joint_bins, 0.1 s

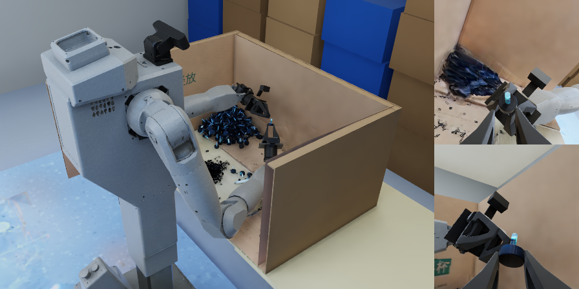R joints -14 -16 31 75 -45 43 39, 624 -6 231, 48 61 64, 79 -61 -1, 23. L joints 31 21 -22 -72 27 34 81, 645 47 259, -9 -99 -9, -88 3 47, 20. Camera -571 -1246 1305, 49 67 -56, 81 -59 0

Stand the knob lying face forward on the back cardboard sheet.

128 128 128 128 128 128 128 35 127 127 128 126 128 129 125 56
